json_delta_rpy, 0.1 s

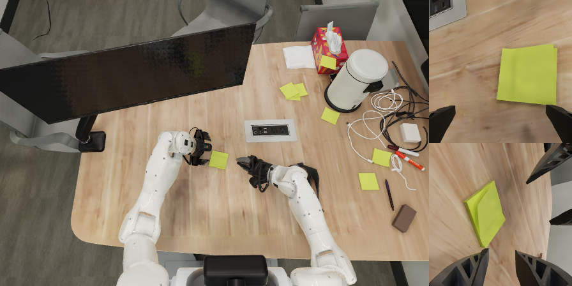R 481 -77 72, 48 74 -47, 31 36 88, 22. L 528 65 82, 23 -47 -86, -94 12 -31, 80. Camera 67 49 1164, 42 -1 -91, 0 -100 1

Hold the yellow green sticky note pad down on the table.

{"right": {"position": {"x": 0.0, "y": 1.5, "z": -1.8}, "rotation": {"roll": -0.5, "pitch": 0.5, "yaw": 0.1}, "grip": 0.26}, "left": {"position": {"x": 1.0, "y": -1.9, "z": -0.5}, "rotation": {"roll": 0.3, "pitch": 0.6, "yaw": -0.4}}}
